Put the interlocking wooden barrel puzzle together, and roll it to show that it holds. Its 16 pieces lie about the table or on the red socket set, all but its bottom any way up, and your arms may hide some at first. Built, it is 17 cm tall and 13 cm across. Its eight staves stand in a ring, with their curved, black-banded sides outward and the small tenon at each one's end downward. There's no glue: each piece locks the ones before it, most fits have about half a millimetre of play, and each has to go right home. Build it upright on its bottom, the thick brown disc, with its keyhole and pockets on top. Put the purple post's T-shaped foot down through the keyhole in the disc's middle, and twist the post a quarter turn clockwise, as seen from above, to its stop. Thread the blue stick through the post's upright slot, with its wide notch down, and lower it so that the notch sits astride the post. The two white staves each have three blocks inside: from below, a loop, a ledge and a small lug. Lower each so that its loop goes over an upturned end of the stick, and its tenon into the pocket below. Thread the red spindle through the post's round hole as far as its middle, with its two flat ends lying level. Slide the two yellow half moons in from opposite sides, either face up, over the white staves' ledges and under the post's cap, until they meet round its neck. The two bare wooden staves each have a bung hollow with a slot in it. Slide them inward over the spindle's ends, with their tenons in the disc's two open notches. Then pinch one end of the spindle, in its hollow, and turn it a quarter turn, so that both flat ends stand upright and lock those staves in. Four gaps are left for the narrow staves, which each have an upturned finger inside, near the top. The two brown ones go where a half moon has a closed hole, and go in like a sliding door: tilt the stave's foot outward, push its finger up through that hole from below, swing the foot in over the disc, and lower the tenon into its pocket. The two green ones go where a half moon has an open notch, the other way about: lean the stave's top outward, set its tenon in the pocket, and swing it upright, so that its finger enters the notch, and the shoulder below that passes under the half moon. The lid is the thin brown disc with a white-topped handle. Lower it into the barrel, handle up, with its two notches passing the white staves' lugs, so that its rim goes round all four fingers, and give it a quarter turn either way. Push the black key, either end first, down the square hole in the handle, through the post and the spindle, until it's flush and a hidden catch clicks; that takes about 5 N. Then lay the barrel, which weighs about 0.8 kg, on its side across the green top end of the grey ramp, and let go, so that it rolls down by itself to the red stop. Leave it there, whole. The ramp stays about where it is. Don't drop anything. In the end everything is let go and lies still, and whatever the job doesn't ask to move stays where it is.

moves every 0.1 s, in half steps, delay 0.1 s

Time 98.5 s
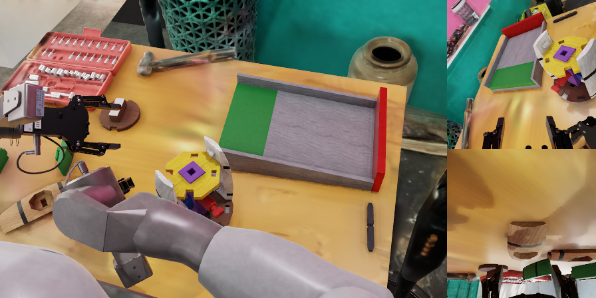C552 R430672364472576558410500456069e518615287 L444639375584547526499551414059e333578305

R489534525
R495520515
R494514512
R494514512
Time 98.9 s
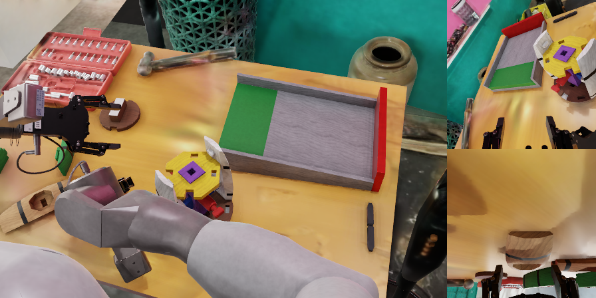C552 R429677367472576558410501456069e515615289 L444639375584547526499551414059e333578305

R494512510
R494512510
R495510507
R497508507
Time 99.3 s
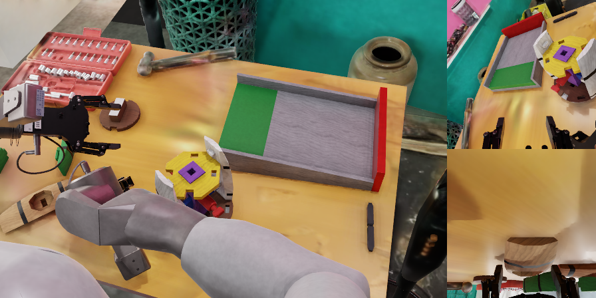C552 R428680370472576558410501456069e513614290 L444639375584547526499551414059e333578305

R497504503500498500460e502492510
R498502500500498500460e504492507
R500500502500500500460
R502500502500500502460
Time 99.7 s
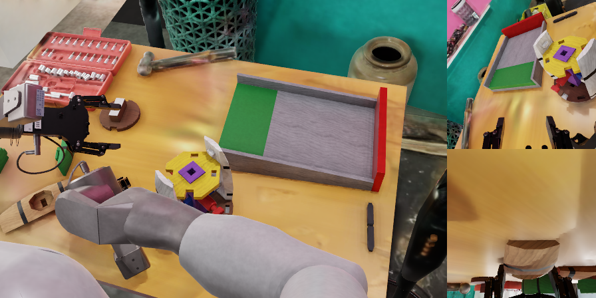C552 R427680370472576558411501455060e513613291 L444639375584547526499551414059e333578305

R502500500500500502460
hold
hold
hold
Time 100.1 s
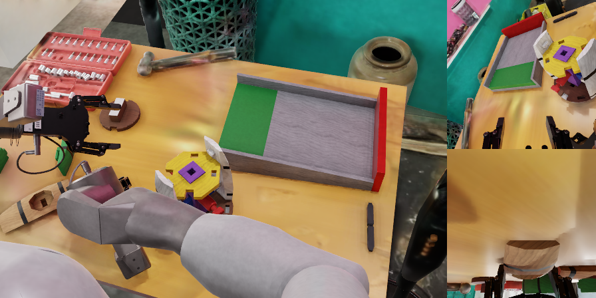C552 R427680370471576558411500455061e513613291 L444639375584547526499551414059e333578305

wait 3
R501490496
R503480493
R501464487
R505454485
R511438465492504510490
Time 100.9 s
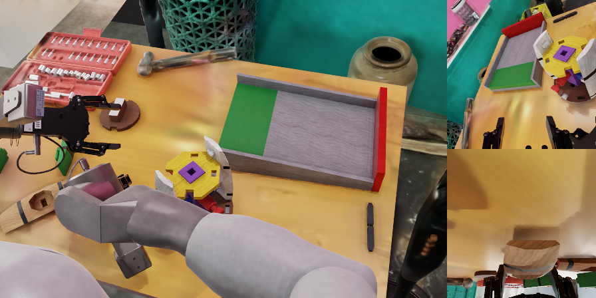C552 R429674368472576558411501455061e518614289 L444639375584547526499551414059e333578305

R517428447484506520490
R528420422473510537490
R537420401462514549490
R549414405464514549490
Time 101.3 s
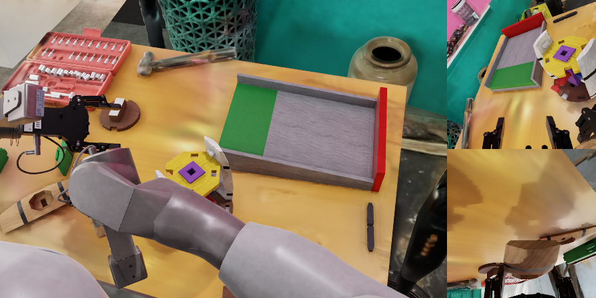C552 R433660355460578548410477462061e526616282 L444639375584547526499551414059e333578305

R553404416471512543490
R562396437476512540490 L499508486502498498500
R570392456478512538490 L498516472503494493500
R589398494485518534490 L494532446502492491500
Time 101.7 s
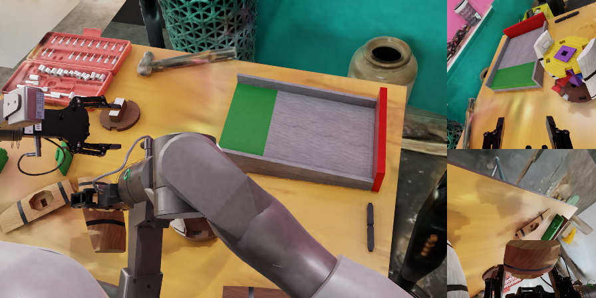C552 R443640338438571534421442478061e542616267 L444640374585545529501552415059e332579304

R602406524491524533490 L491544430502490489500
R614428542485538534490 L490548420501490487500
R622444553481548533490 L492548420501490487500
R617472539469560538490 L493548422501490487500
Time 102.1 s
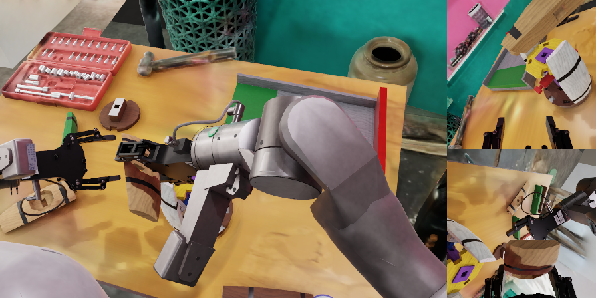C552 R464622343429557541438422502061e555609255 L443647362586536537512556418059e330580298

R610492527461568544490e513490409 L491550422501488487500
R590520507453568547490e492504408 L492546428501490487500
R573534498448568551490 L495540433500492490500
R552558486443564550490 L494532454499494494500
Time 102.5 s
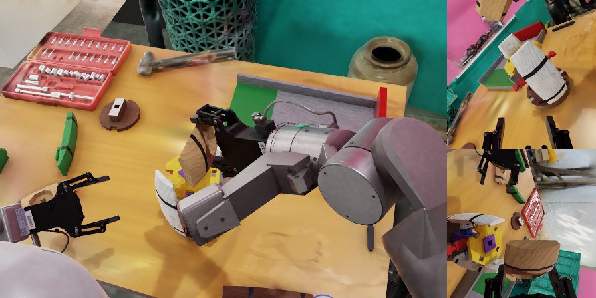C552 R485620349437550559479416549061e558607239 L441655348585526545524557421059e330584294

R537574483441564550490 L496524466499496496500
R523586476440562550490 L498512484e501514487
R514590472440560550490 L500504492e500508490
R500602461437558549490
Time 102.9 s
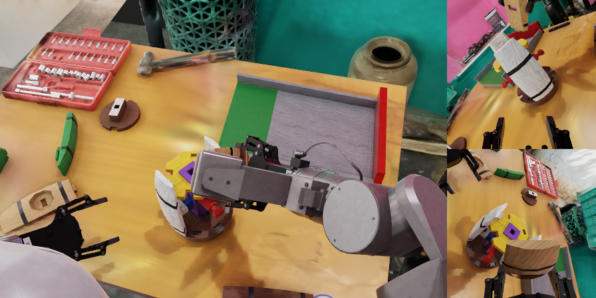C552 R493636346448557564536447577061e549612227 L441659342585524547527556422059e330587292

R491612453435558547490
R483592463449544536490e419536479
R479570478465530526490e433528492
R480542500483514514490
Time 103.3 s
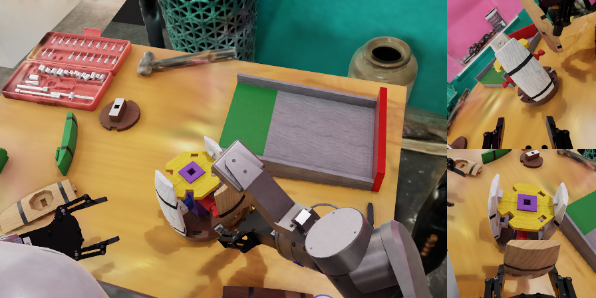C552 R492656338452567557572494569061e534619221 L441658342585524547528556422059e330587292

R481526515495504505490
R486512520
R489508515
R496504509
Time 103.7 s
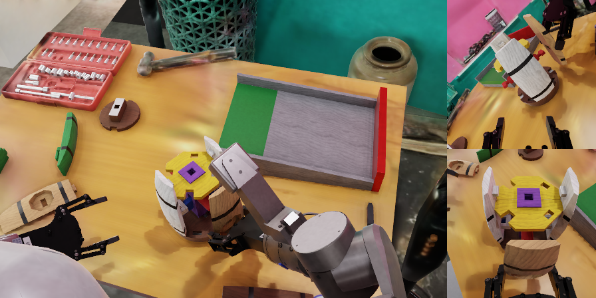C552 R488661340451568555575500566061e530622223 L441658342585524547528556422059e330587292

R499500506
hold
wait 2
R497500505
R495502507
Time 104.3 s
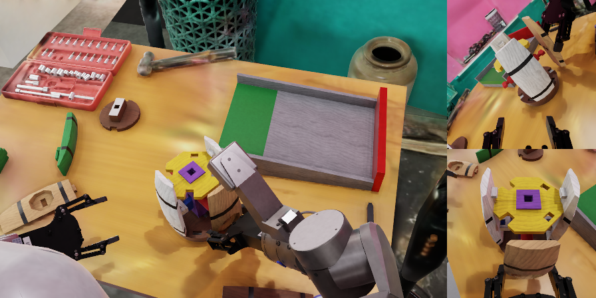C552 R488661341451568555575500566061e529622224 L441658342585524547528556422059e330587292

R495502507
R495500507
R495500507
R497500507
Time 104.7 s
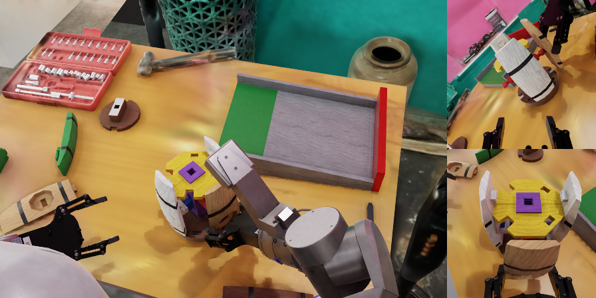C552 R487662342451568555575500566061e529623225 L441658342585524547528556422059e330587292

R497500505
R495498505500500498490
R495496505
R495494507
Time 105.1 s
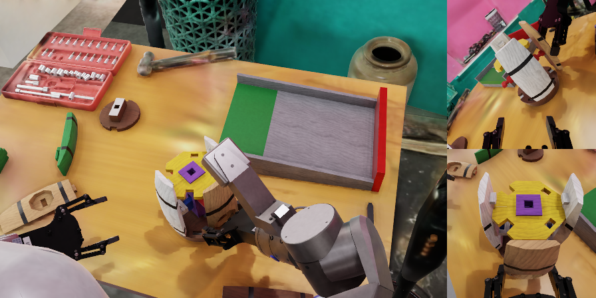C552 R486662343452569555575500566061e529623226 L441658342585524547528556422059e330587292

R495496507
R493498508502500502490
R493500508503500503490
R495500505
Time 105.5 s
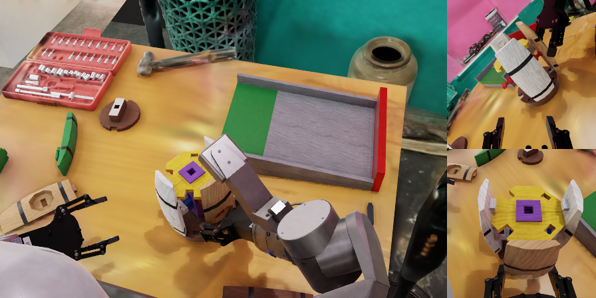C552 R485661344452568555575500566061e528623227 L441658342585524547528556422059e330587292

R495500505503500503490
R495500507
R495504505503500503490
R493502508505500505490
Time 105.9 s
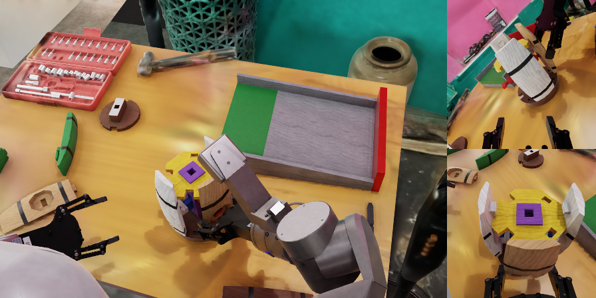C552 R484661345450566557575499566061e527624227 L441658342585524547528556422059e330587292

R497502503
hold
hold
hold
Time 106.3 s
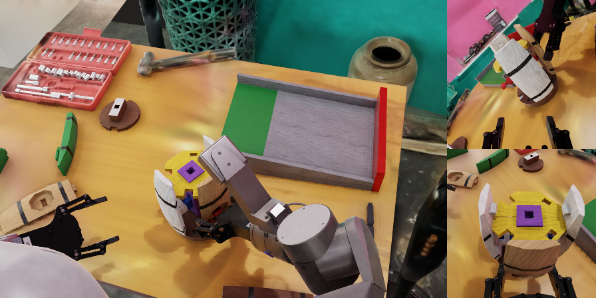C552 R483662346449564558575499566061e526624227 L441658342585524547528556422059e330587292

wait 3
R498500502
R497500505
R497500505
hold
hold
R500500500
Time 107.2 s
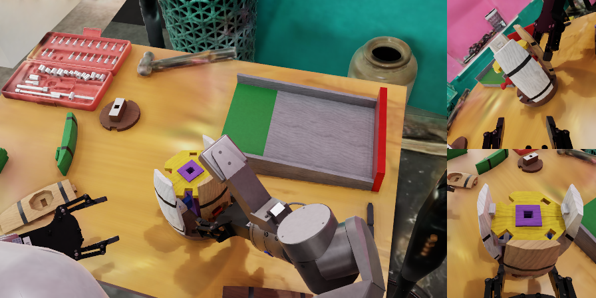C552 R483662346449564558575500566061e526624228 L441658342585524547528556422059e330587292

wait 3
R500500500500500500514
R500500500500500500509
R500500500500500500507
hold
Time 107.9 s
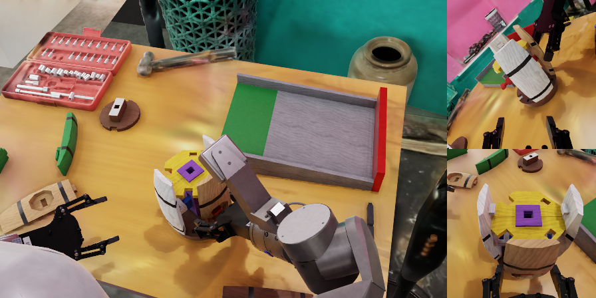C552 R483662346449564558575500566068e526624227 L441658342585524547528556422059e330587292

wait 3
R505494493 L477508509491496498500
R511486487 L454514516483494498500
R520474477 L420524528475490499511
R526468472 L400528537469486499511
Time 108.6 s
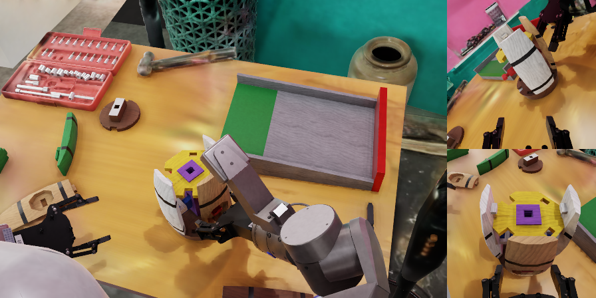C552 R484660345449564558575500566068e527623226 L434661344584527547531547418061e328585291

R528468469 L389530543467484501507
R530470469 L389528543467486499500
R543478474508490508500 L389526543467486499500
R555488480516482515500 L387528544467486501500
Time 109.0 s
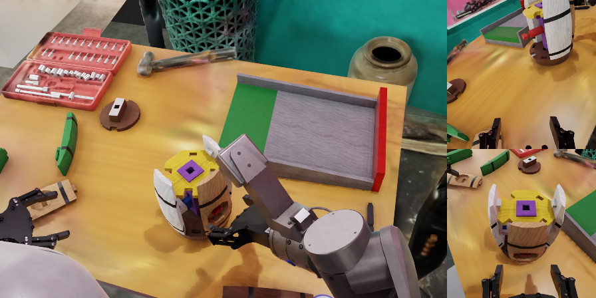C552 R490651339444559558572500570068e531620220 L410668352579540547542520412069e325576289

R566506483513486511500 L400524539471486500500
R556506483511486512500 L410522538475488499500
R543504488506490509500 L434516527482492500500
R533506493503494505500 L450510523488494501500
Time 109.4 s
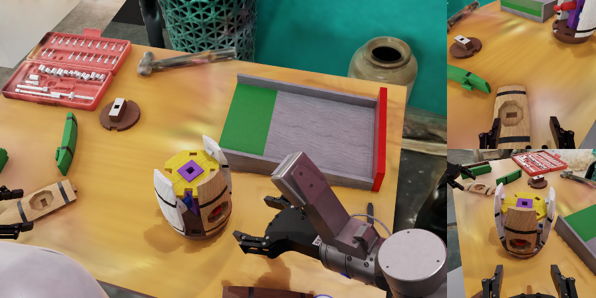C552 R499651336433549556564500576068e535617218 L393672358576548544549503413069e324573288

R516500498 L476504512494496499500
R509500502 L490502508
hold
hold
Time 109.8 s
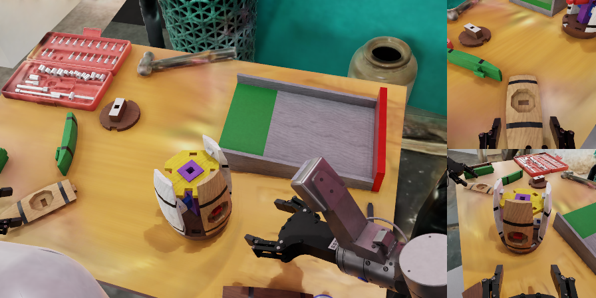C552 R502652335431547555563501578068e536617218 L389673360575550544551500414069e324573289

hold
L521512514
L541524526
L540520522
L522512516
L513508511
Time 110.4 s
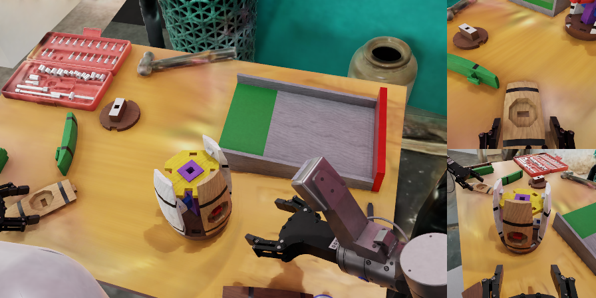C552 R502652335431547555563500578068e536617218 L395677363575550544551500414069e326578291

L515506511
L515506511
L513508511
L510506508
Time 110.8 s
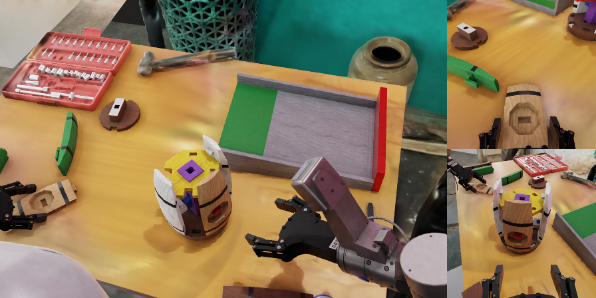C552 R502652335431547555563500578068e536617218 L397679365575550544551500414069e327580292

L510504506
L505502505500500500460
L503500503500500500460
L500500502500500500460
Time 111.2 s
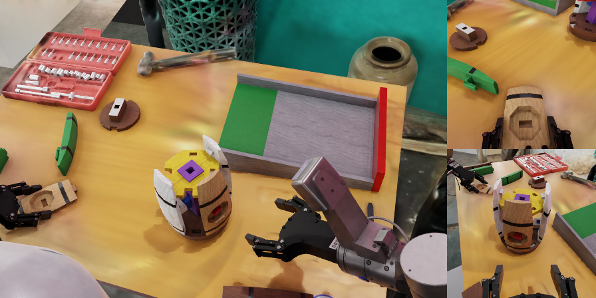C552 R502652335431547555563500578068e536617218 L398680366575550544551500414061e328581293

L500500502500500500460
L500500502500500500460
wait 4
L500490500
L500478500
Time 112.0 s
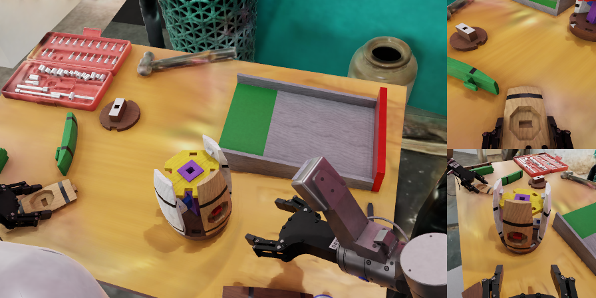C552 R502652335431547555563500578068e536617218 L398680366575550544551500414061e328581293

L500460502
L500448502
L515440503513514505490
L531438501523526511490
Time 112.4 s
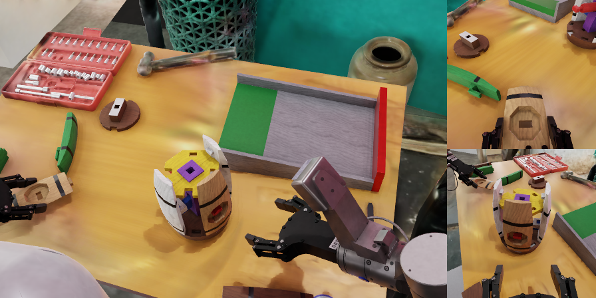C552 R502652335431547555563500578068e536617218 L399672366575551543549501413061e326576292

L555454506541544519490
L569472507556562529490
L571480513559566528490
L564480521561566525490
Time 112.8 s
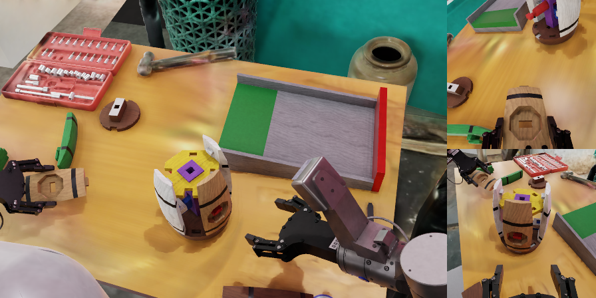C552 R502652335431547555563500578068e536617218 L410666365579553530510537407061e327576294

L558484522561568523490
L556482520560568521490
L550482522559568518490
L549480518558572514490e540534540
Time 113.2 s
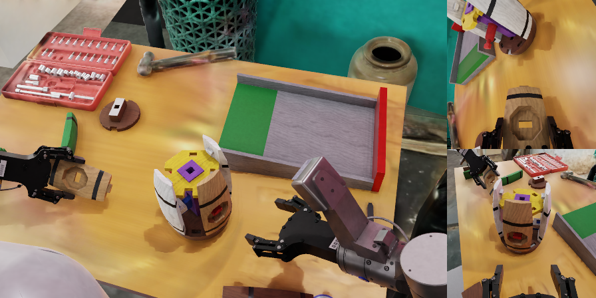C552 R502652335431547555563500578068e536617218 L421664368580559512458569441061e332581302

L547484518556572512490e546534543
L547482518555572508490
L544486515555574508490
L544486515555576506490
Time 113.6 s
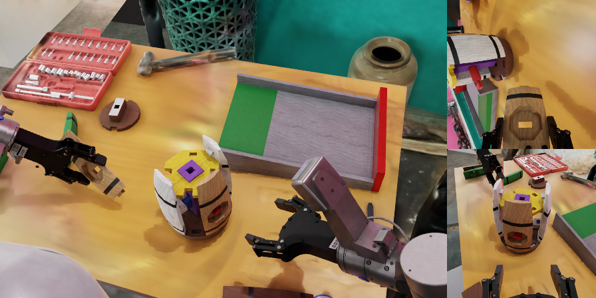C552 R502652335431547555563500578068e536617218 L429662370576565496435576503061e342586312

L543488511554584504490e565478572
L543490509556592504490e573464578
L541492509558596503490e581458576
L541492507556594504490e582458566
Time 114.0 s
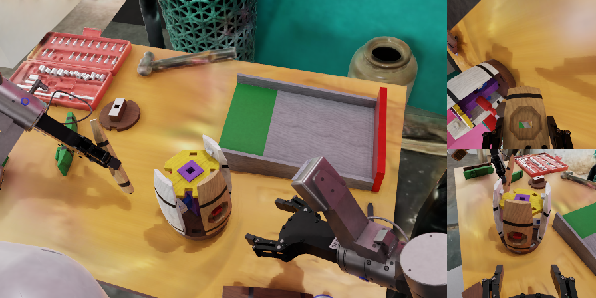C552 R502652335431547555563500578068e536617218 L437661372568571481453561564061e354583323

L539494510548586502490
L538496512543584499490
L539496512542582497490
L543494511540584497490e593460532
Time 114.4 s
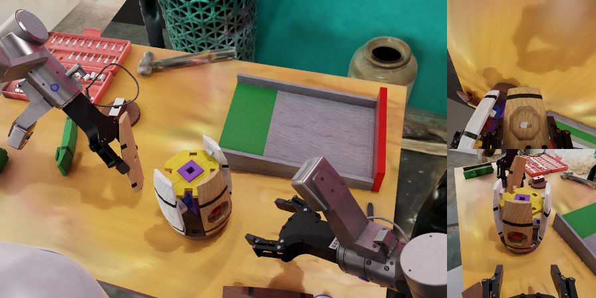C552 R502652335431547555563500578068e536617218 L445660373551580469509531595061e372577334

L547492510538586496490e605460528
L542492513538586498490
L536496506529566500490
L534500498518546498490
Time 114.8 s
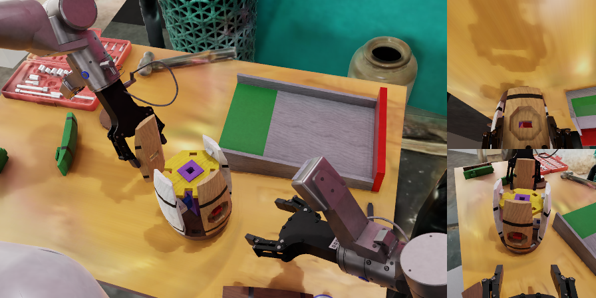C552 R502652335431547555563500578068e536617218 L455659375534587466564505576061e390571339

L524510488508522500490
L517518484e521482501
L509518484e517480502
L496516491501504506490
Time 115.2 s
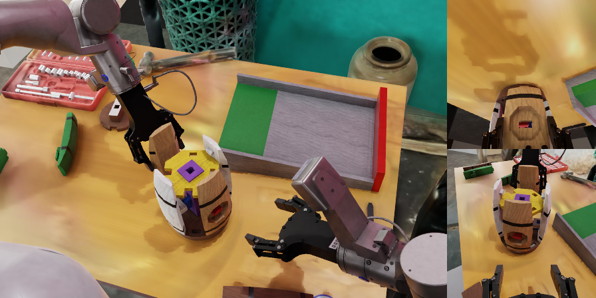C552 R502652335431547555563500578068e536617218 L461660373531589466574500567061e397569339

L499508494
L501504496
hold
hold
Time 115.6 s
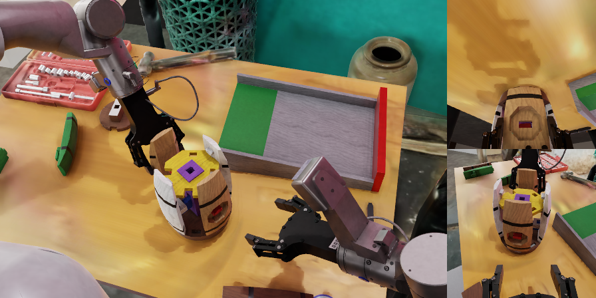C552 R502652335431547555563500578068e536617218 L461662372529589466575501566061e399568339

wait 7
L500500500498498500490e513484501
Le516482500
L492500508
L497498505
L502498502
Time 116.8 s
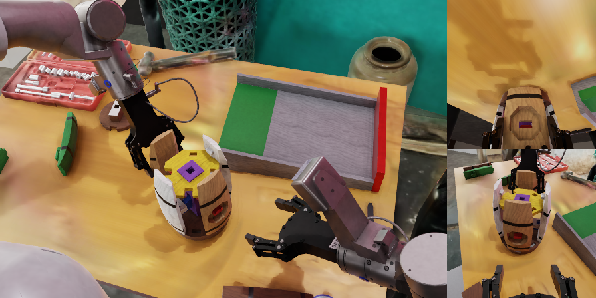C552 R502652335431547555563500578068e536617218 L461662371529589465575502566061e401567339

L505498497
L507498494
L505498495
L503498497
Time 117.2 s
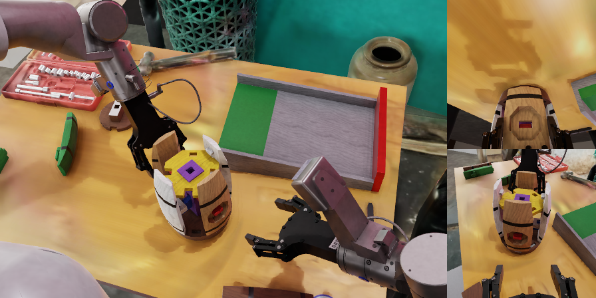C552 R502652335431547555563500578068e536617218 L462662370529589465575502566061e401566339

L505494495
L507492494
L507496494
L507498492497500497490
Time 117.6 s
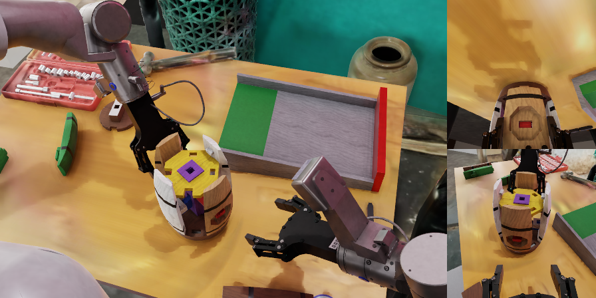C552 R502652335431547555563500578068e536617218 L463662369529589465575502566061e401565339

L508500490495500495490
L508502490495500495490
L507502492495500497490
L503500497
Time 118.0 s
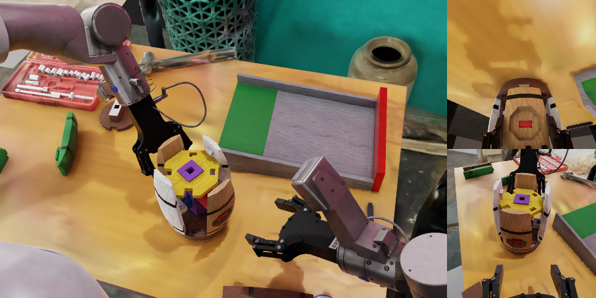C552 R502652335431547555563500578068e536617218 L465662367532587462575502566061e401566339

hold
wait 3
L502500498
L502500498502500500490
hold
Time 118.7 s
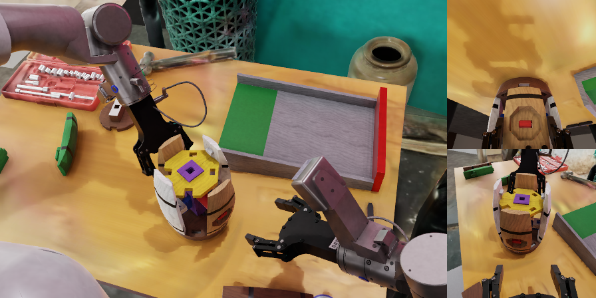C552 R502652335431547555563500578068e536617218 L465662367532587462575501566061e401567339

L500500500
L500500500
hold
hold
L500500500500500500514
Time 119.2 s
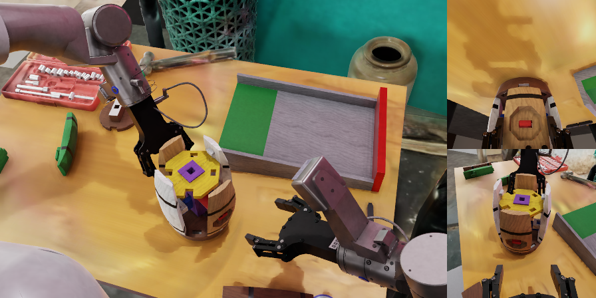C552 R502652335431547555563500578068e536617218 L465662367532587462575501566061e400566339

L500500500500500500509
L500500500500500500507
hold
hold
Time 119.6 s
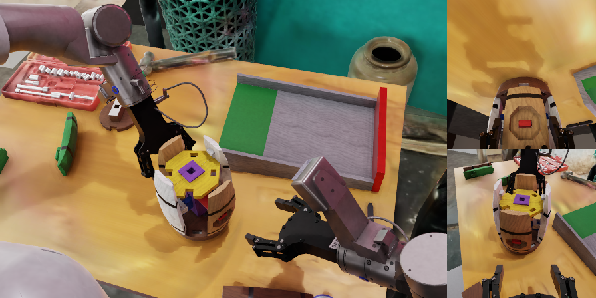C552 R502652335431547555563500578068e536617218 L465662367532587462575501566068e400566339

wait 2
L493492508
L489486513
L481476525
L474466532
L472462539494482501500
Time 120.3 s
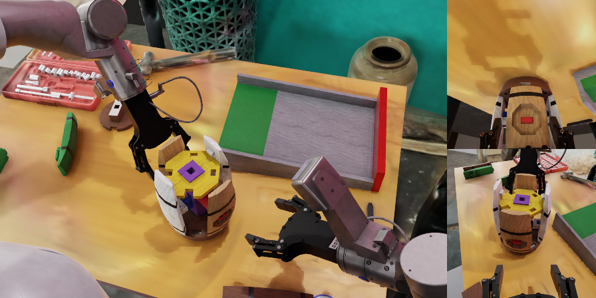C552 R502652335431547555563500578068e536617218 L463659369532587461575502566068e399566339

L468462542488464503500
L472480533479438507460
L480494521467418509460
L482500510459414509460
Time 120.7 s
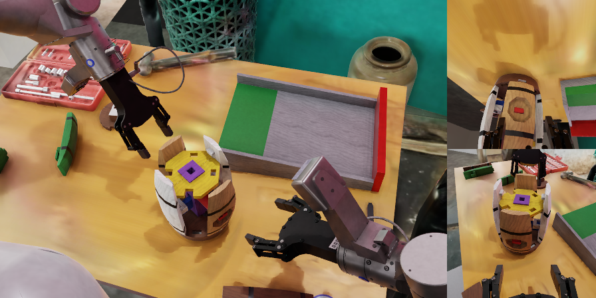C552 R502652335431547555563500578068e536617218 L458653376542583464548514587047e393565340

L480504511457414510463
L482504510455416508475
L485504507453418509492
L489506507448420507500e448514489
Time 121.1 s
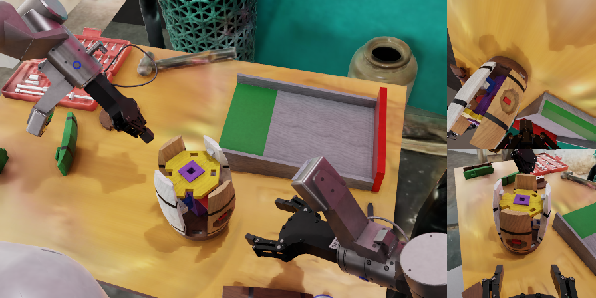C552 R502652335431547555563500578068e536617218 L455654379560575472478549584000e380568338

L495506505446420504500
L496512501446422504500
L501510494443424500500
L510512481442426497500
